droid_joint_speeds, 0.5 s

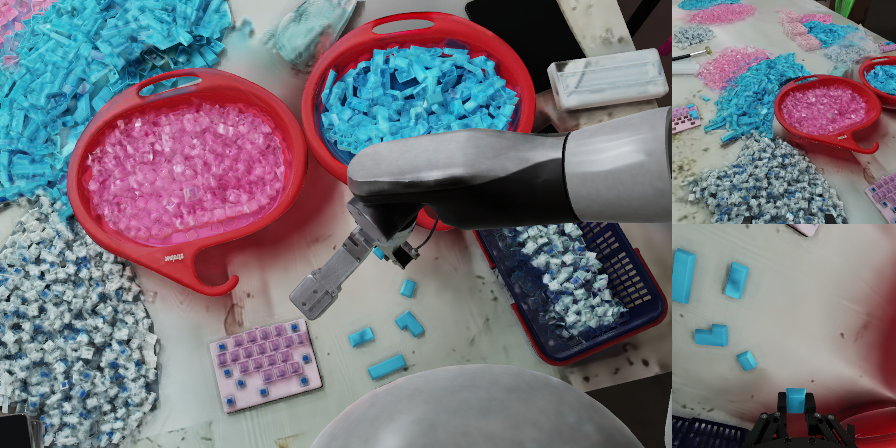R joints 109 20 -130 -100 37 34 46, 373 -72 83, 5 -3 -100, 85 52 3, 17. L joints 78 34 -83 -127 -56 31 -50, 248 435 269, 74 -30 -60, -36 -93 2, 69. Camera 130 48 1072, 28 -6 -96, -22 -98 0

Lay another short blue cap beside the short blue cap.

[-0.18, -0.08, -0.05, 0.00, -0.12, -0.11, -0.13, 0.81, 0.00, 0.00, 0.00, 0.00, 0.00, 0.00, 0.00, 0.00]
